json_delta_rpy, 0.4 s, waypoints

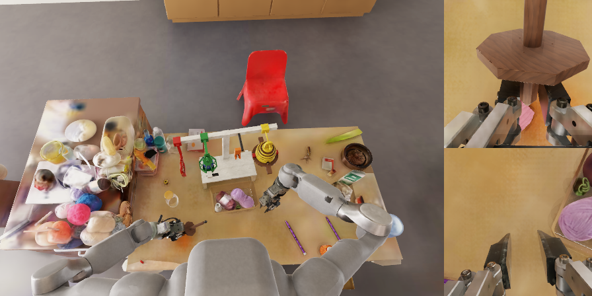R 361 -202 120, -25 29 -92, 80 60 -3, 29. L 284 184 69, 15 -58 -80, -98 -18 -5, 17. Camera 32 10 1451, 46 -1 -89, -4 -100 -1

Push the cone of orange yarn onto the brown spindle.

{"right": {"position": {"x": -28.1, "y": -42.4, "z": 1.4}, "rotation": {"roll": -1.0, "pitch": 0.4, "yaw": -4.1}, "grip": 0.34}, "left": {"position": {"x": -0.1, "y": -0.1, "z": 0.0}, "grip": 0.00}}
